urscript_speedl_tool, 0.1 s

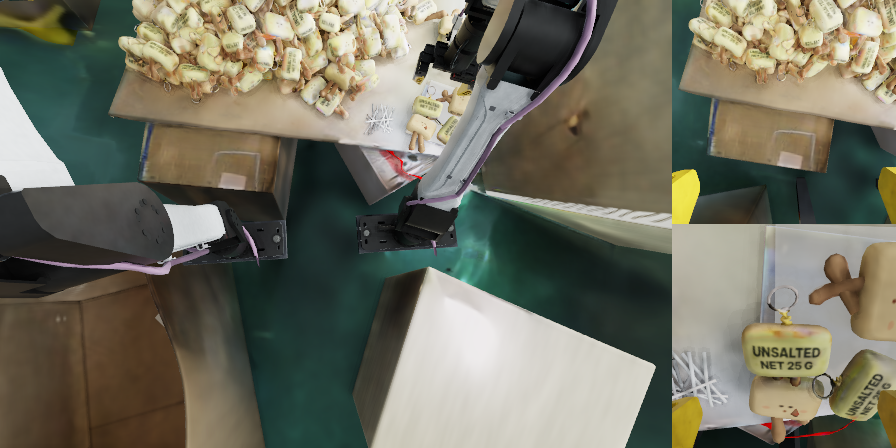R 278 628 442, -1 100 0, 97 1 -26, 94. L -260 297 328, -5 89 45, 100 1 9, 94. Camera 736, 3 99 15, 100 -3 0

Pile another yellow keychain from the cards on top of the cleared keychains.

speedl(in_tool([-0.030, -0.007, 0.122, 0.00, 0.00, 0.07]), a=5) # right
rq_move(0) # right
speedl(in_tool([0.000, 0.000, 0.000, 0.00, 0.00, 0.00]), a=5) # left
rq_move(0) # left
